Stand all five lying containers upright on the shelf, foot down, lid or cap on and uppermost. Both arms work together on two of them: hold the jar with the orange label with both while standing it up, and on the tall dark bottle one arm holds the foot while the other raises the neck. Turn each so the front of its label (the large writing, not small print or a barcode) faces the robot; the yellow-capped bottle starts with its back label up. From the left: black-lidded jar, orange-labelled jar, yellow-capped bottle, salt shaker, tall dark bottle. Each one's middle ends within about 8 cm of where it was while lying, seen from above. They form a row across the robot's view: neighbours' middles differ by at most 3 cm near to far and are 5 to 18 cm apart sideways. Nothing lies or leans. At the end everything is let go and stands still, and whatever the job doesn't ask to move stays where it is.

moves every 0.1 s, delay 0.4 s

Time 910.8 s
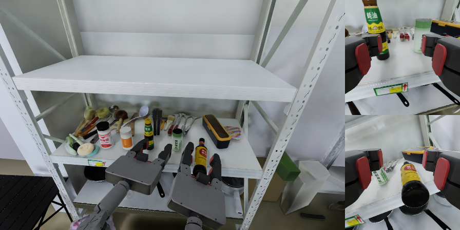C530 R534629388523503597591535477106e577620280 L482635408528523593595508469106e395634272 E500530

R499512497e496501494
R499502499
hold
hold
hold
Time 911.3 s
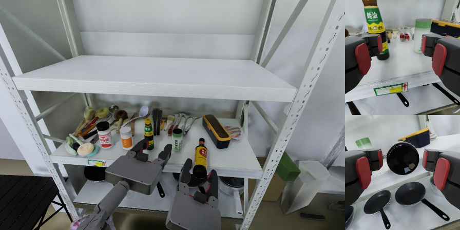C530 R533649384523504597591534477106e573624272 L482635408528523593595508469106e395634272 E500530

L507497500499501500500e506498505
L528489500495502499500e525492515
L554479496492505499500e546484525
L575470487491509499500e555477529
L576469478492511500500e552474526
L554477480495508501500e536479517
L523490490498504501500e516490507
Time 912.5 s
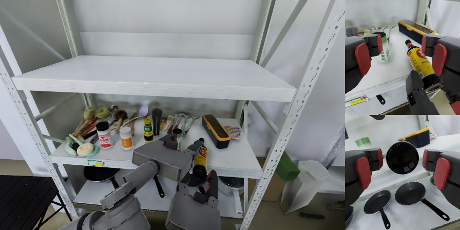C530 R533649384523504597591534477106e573624272 L516621400542535584589503454106e419623284 E500530

L522515504496504502500e509492507
L538527505492508501500e513486511
L546528504491510500500e515483513
L543524501491509499500e514483511
L530514499494507498500e510488508
L513504499497503499500e504495503
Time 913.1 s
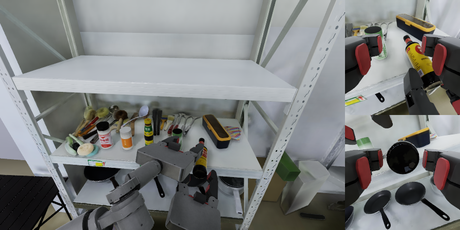C530 R533649384523504597591534477106e573624272 L521628401544540580587503451106e421622286 E500530

L503500500
hold
hold
hold
hold
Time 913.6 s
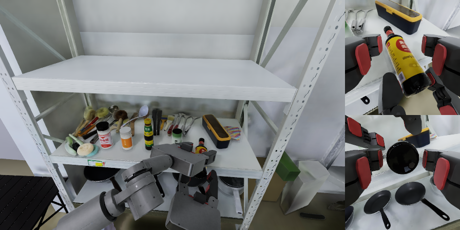C530 R533649384523504597591534477106e573624272 L536636402553547570581496441106e426616290 E500530

R500500498 L501505503499500500500
R499499497 L501510505498500501500
R499499497 L501512505497500502500e495488514
R500499497 L502510505497500502500e493486517
R500499497 L501508506
R499499498 L500508505499500501500
R499499498 L501507503498500501500
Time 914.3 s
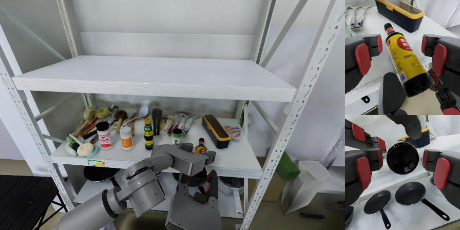C530 R533649384523504597591535477106e573624272 L536639403552550569581496442106e427614291 E500530

R499499498 L501506503e497490509
R500499498 L501505503499500501500e496490510
L500505503499500502500
R500499499 L500505503
R500499499 L500505502499501501500
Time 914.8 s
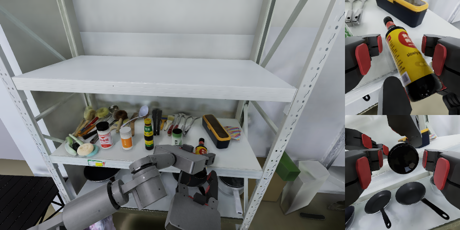C530 R532648383523504597591535477106e573624271 L536644405551553568581496442106e426610296 E500530

R500499499 L500504502
R500499499 L501503502499500500500
R499499499 L501504502
R499499498 L500504502499500501500
L500504502e500492505
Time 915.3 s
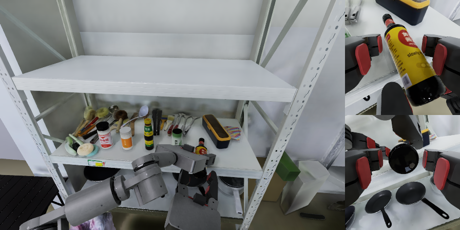C530 R532648382523504597591535477106e573624271 L537646406551555566581496441106e425607298 E500530

Re498497504 L500503502499500501500
R500499499e498497504 L500503502
L500503502499500501500
R500499499 L500504502
R500500498 L500504501
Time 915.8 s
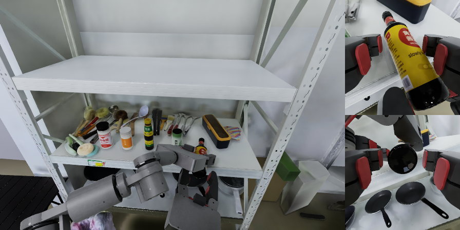C530 R532648381523504597591534477106e573624271 L537648407550557565581496442106e426605300 E500530

L501503501499500500500
R500499499500500500460 L500502501499500500460
R500499499500500500460 L500500501499500500460
R500500500500500501488 L500500500500500501486
R501500500500501500480 L500500500500500500485
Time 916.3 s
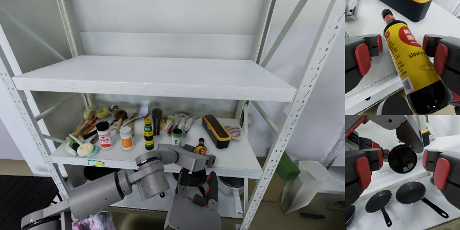C530 R531648381523504597591535477106e572624272 L537649408550558565581497441106e426603301 E500530

L499501500500500500493
R500499500500500500512 L500500500500500500506
L500500500500500500509
R501500500500500500505 L500499500500500500509
R500499500500500500510 L500499500500500500510
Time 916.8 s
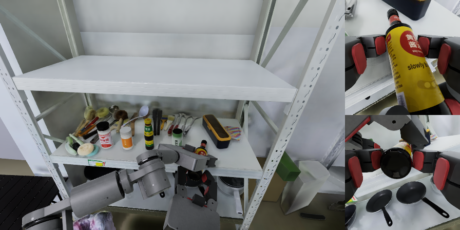C530 R530647381522504597591535478049e572624272 L538650408550559564581496441047e427602301 E500530

R500499500500500500508 L500500500500500500510
R499499500500500500506 L500500500500500500510
R500500500500500500509 L500499500500500500510
R500500499500500500508 L500500500500500500511
R500500500500500500507 L500500500500500500511
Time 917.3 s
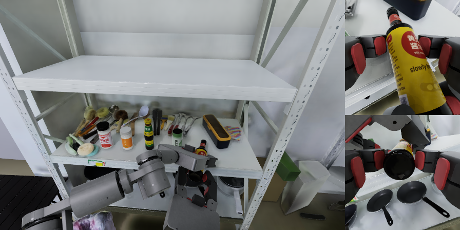C530 R530648380522504597591535478049e572624272 L538651408550559564581496441044e427602301 E500530

R500499500500500500508 L500500500500500500511
R500499500500500500509 L500500500500500500509
R500500500500500500509 L500500500500500500509
R500500500500500500509 L500499500500500500511
R500500500500500500508 L500499500500500500511
R500500500500500500507 L500500500500500500511
R500500500500500500507 L500500500500500500509
R500500500500500500508 L500500500500500500509
R500499500500500500508 L500499500500500500511
R500499500500500500508 L500499500500500500511
R500500500500500500508 L500500500500500500511
R500500500500500500508 L500500500500500500509
R500500500500500500508 L500500500500500500509
R500500500500500500508 L500500500500500500511
R500499500500500500507 L500500500500500500511
R500499500500500500507 L500499500500500500511
R500498503500500499508 L501494503501500500509
R502496506500500499508 L502490506501500499509
R502495507500499499508 L502487507502500499511
R502494508500499498507 L502486507502501500511
R503495508500500498507 L502485507502501500511
R503495508500500498507 L502486507502501499510
R503496508500500498507 L502487507502500499510
R503496509500500499507 L502486508502500499509
R503496510499500499505 L502486508502500499509
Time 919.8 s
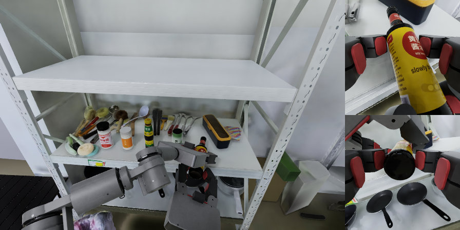C530 R531645383521504598592533479048e574623274 L538647411550558565581496442045e427601302 E500530

R503495510499499499508 L503485508502500499508
R503496509500499499508 L503486508502500499508e497491506
R503496510500500499500 L503485508502501499508e496491506
R503497508500500499509 L502488506502500499508
R502497509 L502488507502500499509
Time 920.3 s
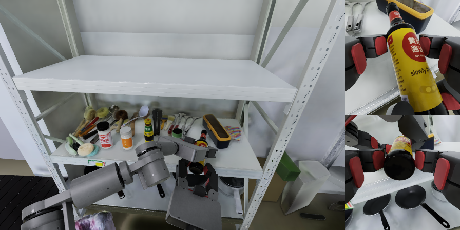C530 R532643387521504598593529479048e575622277 L538641415551555566581497441047e427598303 E500530

R504497512500500498508 L502488508502500499509
R503497513500499498507 L502486509502501499510
R504497513500500498505 L503486509502501499509
R504497512499500498512 L503487509502500498509
R503497512e505494510 L503486509503500499509
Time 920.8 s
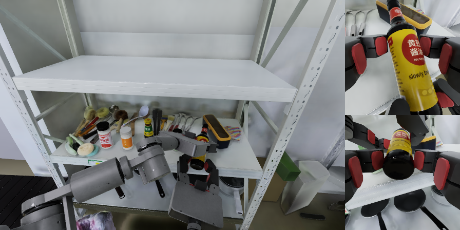C530 R533642392520503598594527480049e577621280 L539635418552552568580498441046e427595305 E500530

R503497509500499499506 L502491505502500499509
R502498509500499498513 L502492506502500499510
R503499512 L502491508502501499510e498492504
R504499514500500498506 L503490509502501499511e499491504
R503499515500500498513 L503489509503500499510
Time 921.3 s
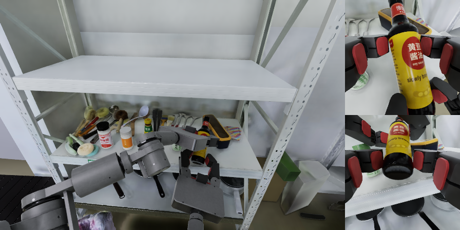C530 R535640398520503598595524480050e579619283 L541629422553549569580498440045e428592306 E500530

R503499514500499498500 L503489509503500500508
R504499514499499498507 L503489509502501499510
R502499509499500499509 L502491505502501499512
R503499509500500499500 L501494505502500500509
R503500512500500499508 L502493506502500499510
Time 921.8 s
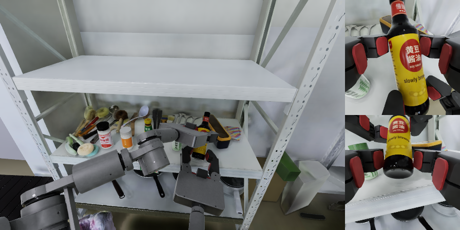C530 R537640405519503598596520481048e581617286 L541626427554546571580499440044e428590307 E500530

R502501514500499498509 L503492507503501499510
R504500515 L502492508503501500507
R504501514500499498510 L502492508502500499509
R503500514 L503491507503501499510
R503499509 L502494504502500500511
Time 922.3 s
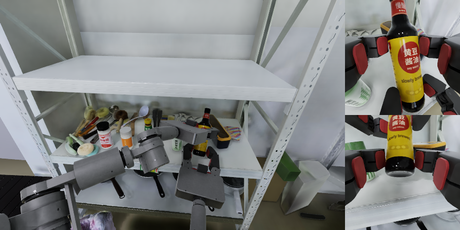C530 R538640411518503598597517481051e582616288 L543622430555542572580499439047e428587308 E500530

R502501508499500498511 L501495501502500499509
R502503511499499497500 L500493501504501499510
R503503514499499496500 L499493501504501499511
R502502511500499497512e499494506 L500494500503501499508
R502503510500500498500 L501496499503501499509e499512495
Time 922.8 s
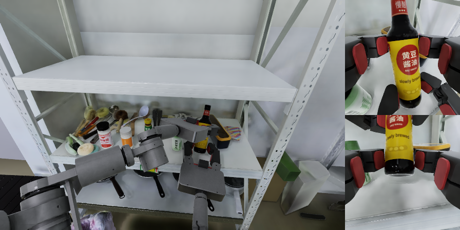C530 R540640417518502598597514482052e583614290 L544619433556539573579500439044e428586308 E500530

R503504511499500498505 L500498500503500499511e500514494
R502504511499499498513 L500499500503500499509
R502503510500499498500 L501497500503501499508
R503503510500500498507 L500498500503501499510
R501504508499500498512 L500499500503500499510
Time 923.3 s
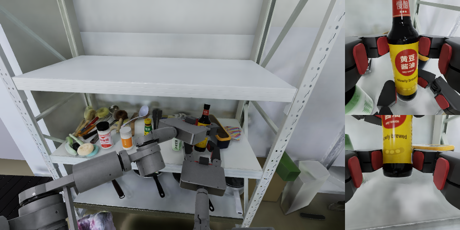C530 R541642423517502599598508483050e583612292 L543618433557534575579502439045e426590307 E500530

R501504507 L500501500502500499509
R501503506500499499506 L500501500501500499511
R501502506500499499513 L501500499501501499500
R501502505 L500500500502501500508
R502503505500500499508 L501500500502500500511
